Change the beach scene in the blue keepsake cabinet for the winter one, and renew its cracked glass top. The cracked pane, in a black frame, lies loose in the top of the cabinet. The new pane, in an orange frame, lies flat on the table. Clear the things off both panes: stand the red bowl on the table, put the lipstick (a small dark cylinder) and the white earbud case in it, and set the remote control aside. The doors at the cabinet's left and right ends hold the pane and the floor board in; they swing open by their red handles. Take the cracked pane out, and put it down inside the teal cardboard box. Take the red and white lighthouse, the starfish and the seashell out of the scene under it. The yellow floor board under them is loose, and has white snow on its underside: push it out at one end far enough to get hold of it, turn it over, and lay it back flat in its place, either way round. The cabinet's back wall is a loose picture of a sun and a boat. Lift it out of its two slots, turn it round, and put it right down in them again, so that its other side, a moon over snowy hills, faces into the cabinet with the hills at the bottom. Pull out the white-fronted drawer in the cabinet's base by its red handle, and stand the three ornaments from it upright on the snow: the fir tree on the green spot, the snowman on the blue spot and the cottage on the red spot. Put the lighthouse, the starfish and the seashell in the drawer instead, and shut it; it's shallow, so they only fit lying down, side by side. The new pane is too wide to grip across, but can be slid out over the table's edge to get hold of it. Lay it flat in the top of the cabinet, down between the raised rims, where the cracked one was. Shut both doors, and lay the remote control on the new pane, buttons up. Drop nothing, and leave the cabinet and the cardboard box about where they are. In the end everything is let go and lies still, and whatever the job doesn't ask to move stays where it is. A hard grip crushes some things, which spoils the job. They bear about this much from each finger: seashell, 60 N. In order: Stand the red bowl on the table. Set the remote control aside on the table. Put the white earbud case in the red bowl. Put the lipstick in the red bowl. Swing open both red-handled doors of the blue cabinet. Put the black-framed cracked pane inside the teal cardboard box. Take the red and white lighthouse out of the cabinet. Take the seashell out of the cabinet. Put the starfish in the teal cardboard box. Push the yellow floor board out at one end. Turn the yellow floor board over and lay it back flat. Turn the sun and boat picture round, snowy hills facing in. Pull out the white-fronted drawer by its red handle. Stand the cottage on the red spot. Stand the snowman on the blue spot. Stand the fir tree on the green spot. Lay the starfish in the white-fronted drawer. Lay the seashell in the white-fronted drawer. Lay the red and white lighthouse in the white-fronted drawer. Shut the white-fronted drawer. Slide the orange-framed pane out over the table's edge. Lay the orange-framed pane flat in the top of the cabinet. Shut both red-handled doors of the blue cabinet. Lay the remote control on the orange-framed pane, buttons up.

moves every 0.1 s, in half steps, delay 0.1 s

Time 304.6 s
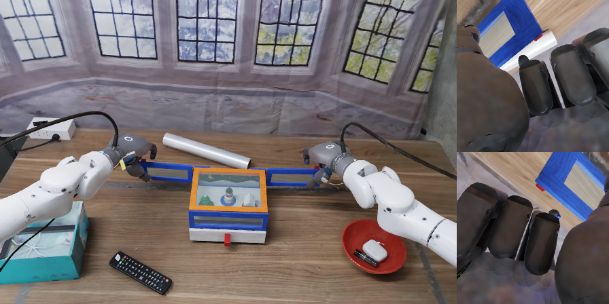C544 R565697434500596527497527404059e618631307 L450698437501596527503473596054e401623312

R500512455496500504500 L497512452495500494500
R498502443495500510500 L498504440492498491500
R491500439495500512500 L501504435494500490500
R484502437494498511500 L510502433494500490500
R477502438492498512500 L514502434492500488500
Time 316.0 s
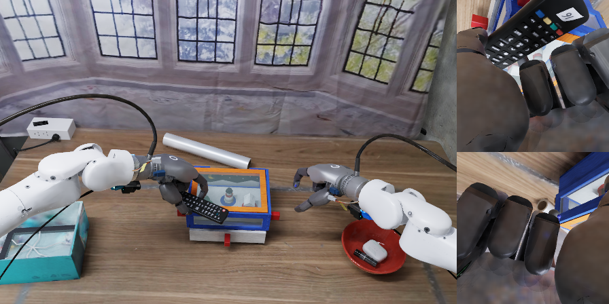C544 R553689406470595510494509401059e628629291 L485688400515598491544501590041e399622310

L562476555503494497490
L546476540
L543478542503496500490
L548482551503494500490
L558478550
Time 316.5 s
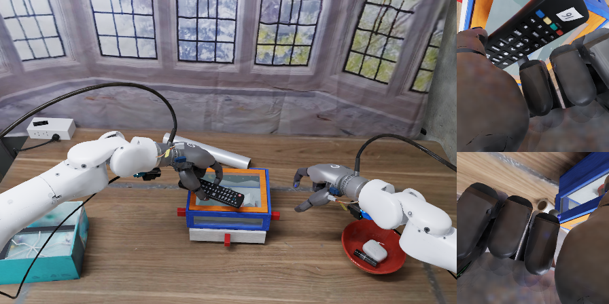C544 R553689406470595510494509401059e628629291 L496686410515599492539501592041e407623318

L544480538
L528498531501496499490
L520512525
L517516519
L516512515
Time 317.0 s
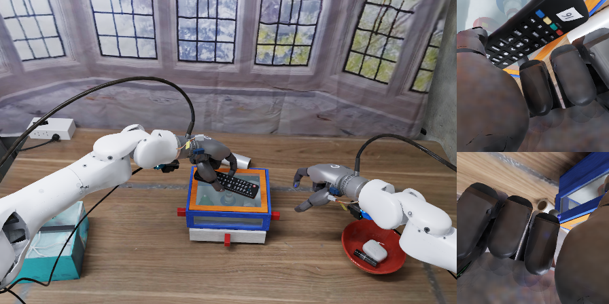C544 R553689406470595510494509401059e628629291 L504688417516599493538501593041e416625324

L513506515
L509504510
L504506507
L502506506
L502508506
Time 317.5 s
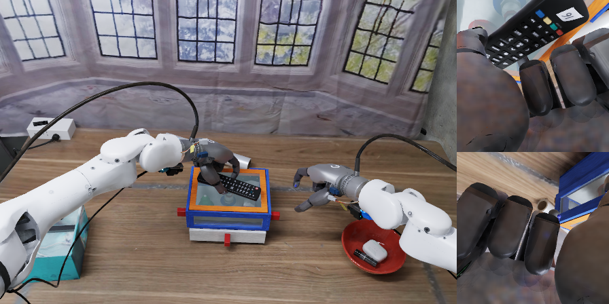C544 R553689406470595510494509401059e628629291 L505692418516599493537501593041e419626325

L505504506
L504500504501500499520
L503498503501500499520
L500498503501500499517
L501496504
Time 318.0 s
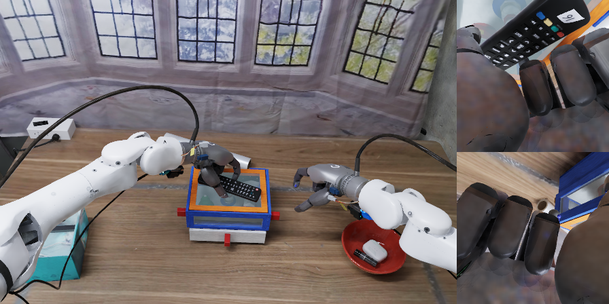C544 R553689406470595510494509401059e628629291 L506694418516598493538500593054e420627325

L501494507
L500492506
L501492504
L503494503
L500496503
L500496503
L500496503
hold
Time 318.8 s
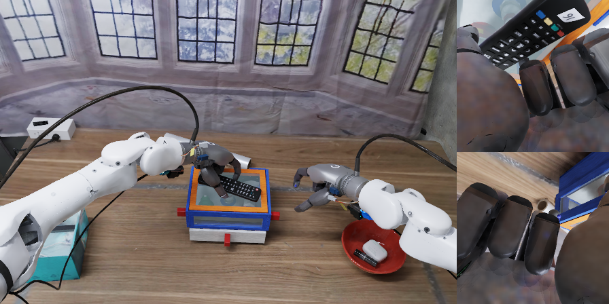C544 R553689406470595510494509401059e628629291 L506693418516598494538500593056e420627325

hold
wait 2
L500480500
L500458500
L477440499506500498500
L453436496510502496500
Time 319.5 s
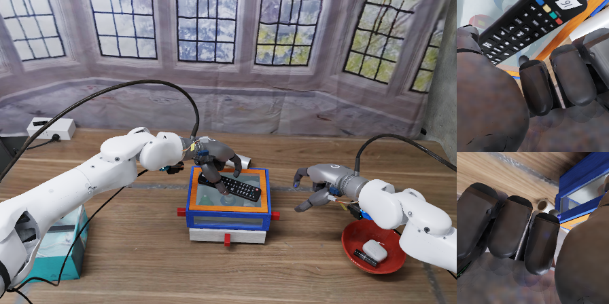C544 R553689406470595510494509401059e628629291 L506688418517598494538499592056e418625324

L431462489512502495500
L426484486512504495500
L422502481510504494500
L422506481510504494500
L422506481512504495500
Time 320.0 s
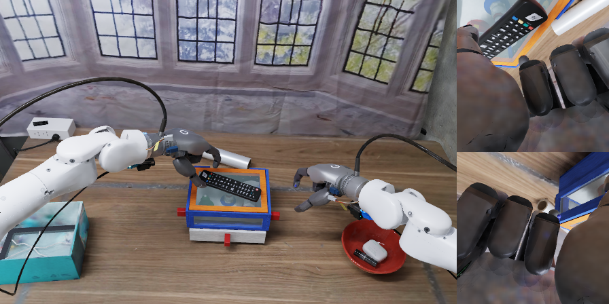C544 R553689406470595510494509401059e628629291 L490680416522597504541487590056e405622316

L422506481512504495500
L422504481510504494500
L420504482509502495500
L419504484510502496500
L426504483510502496500
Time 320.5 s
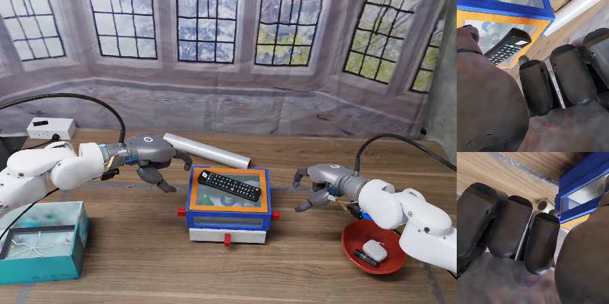C544 R553689406470595510494509401059e628629291 L471679411528595515544473586056e396621306

L436506485509502495500
L447506488507502496500e493508483
L457506490503502497500
L466502492503500497500
L480504496
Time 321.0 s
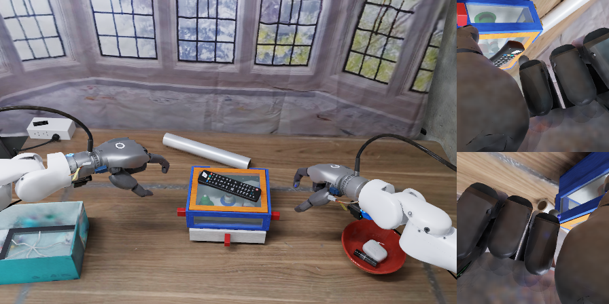C544 R553689406470595510494509401059e628629291 L460679409532593520545467583056e394621302

L483504496501500499500
L485504495
L480504496501500499500
L482502495
L482502495501500499500
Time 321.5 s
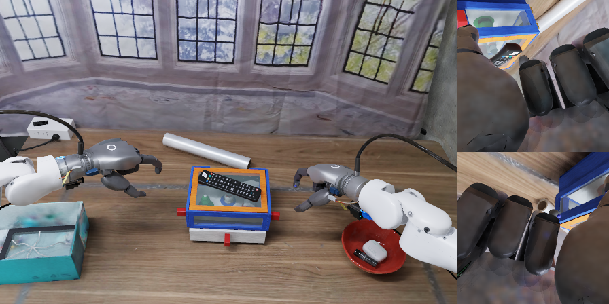C544 R553689406470595510494509401059e628629291 L456679408533592522544464582056e393621301

L482502495503502497500
L485504495
L492504499
L500502497
hold
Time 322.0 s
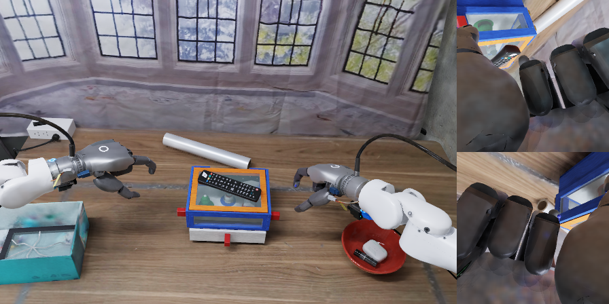C544 R553689406470595510494509401059e628629291 L453679408534591523545463581056e393621301

hold
hold
hold
hold
hold
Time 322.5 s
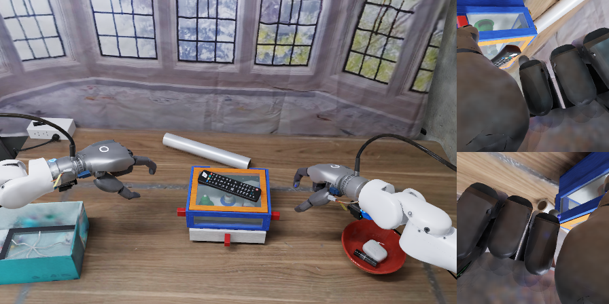C544 R553689406470595510494509401059e628629291 L453679407534591523545463581056e393621301

hold
hold
hold
hold
hold
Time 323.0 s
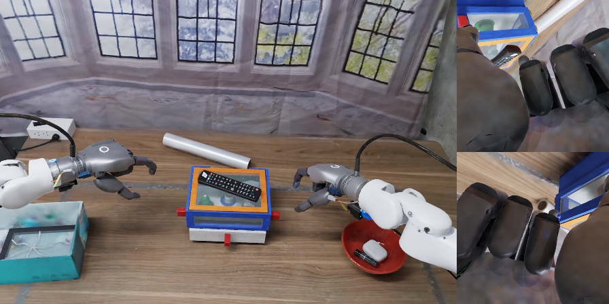C544 R553689406470595510494509401059e628629291 L453679407534591523545463581056e393621301

hold
hold
hold
hold
hold
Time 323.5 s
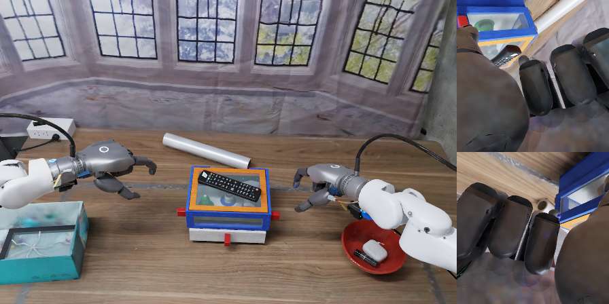C544 R553689406470595510494509401059e628629291 L453679407534591523545463581056e393621301

done
